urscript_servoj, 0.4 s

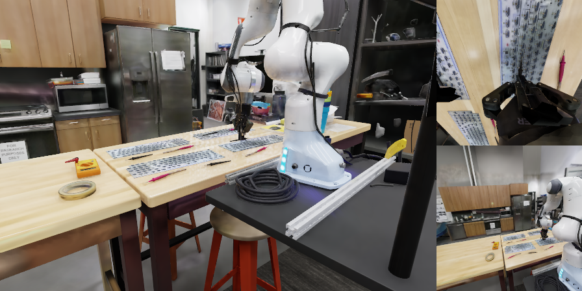R joints -27 15 5 -148 10 163 -114, 401 -160 36, 1 5 -100, -99 13 -1, 10. Camera -413 720 358, 71 -64 -29, -67 -74 -1
servoj([-0.4654, 0.2704, 0.0860, -2.5892, 0.1699, 2.8483, -1.9855])
rq_move(225)

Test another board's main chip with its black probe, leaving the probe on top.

servoj([-0.4201, 0.2811, 0.0378, -2.6153, 0.1092, 2.8932, -1.9206])
rq_move(255)
